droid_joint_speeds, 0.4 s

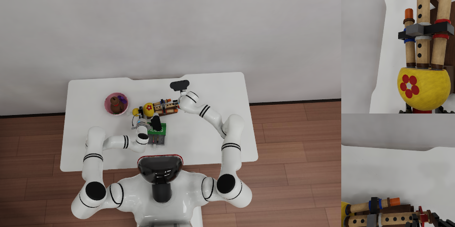R joints 63 98 -125 -63 -129 -69 223, 477 -108 132, 34 7 -94, 16 -99 -1, 28. L joints -58 -105 165 82 170 72 -207, 442 119 86, 70 8 -71, -70 -11 -70, 46. Camera 42 -31 1300, 30 -2 -95, -6 -100 0

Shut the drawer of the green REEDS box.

[-0.29, -0.27, 0.02, -0.54, 0.21, 0.07, -0.51, 0.54, 0.00, 0.05, -0.01, 0.22, 0.00, 0.16, -0.01, 0.20]
